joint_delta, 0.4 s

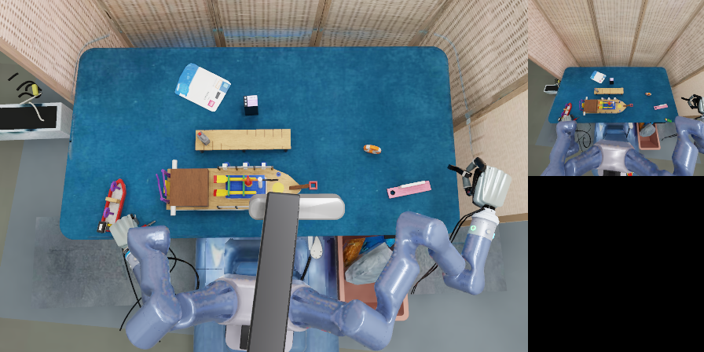R joints 59 -75 -90 -98 -7 107 61, 400 -550 298, 48 39 -78, 88 -24 42, 11, tips -31 88 127, -29 123 128, -28 83 92, -42 84 79, -72 98 93. L joints -51 -120 53 -97 159 -110 153, 199 440 12, 15 -21 -97, 83 56 1, 29, tips 17 81 124, 14 133 126, 15 85 84, 29 85 71, 58 99 87. Camera 167 9 1422, 17 1 -99, 6 -100 0

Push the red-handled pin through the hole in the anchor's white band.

R500500500500500500500489t500500500l500500500 L504496495513496505505492t500500500i500497499
